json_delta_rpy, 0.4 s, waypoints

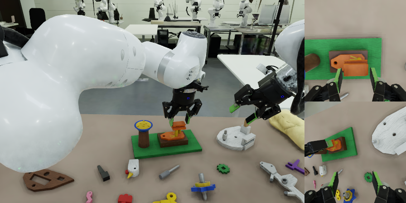R 512 -267 181, 30 52 -80, 2 -84 -54, 70. L 578 -73 107, 24 5 -97, 22 -98 0, 58. Camera -112 2 541, 89 4 -45, 4 -100 0

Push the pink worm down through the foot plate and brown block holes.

{"right": {"position": {"x": -0.1, "y": -0.1, "z": 0.1}, "grip": 0.80}, "left": {"position": {"x": -56.0, "y": 75.3, "z": 25.7}, "rotation": {"roll": -2.5, "pitch": 15.1, "yaw": -1.5}, "grip": 0.36}}
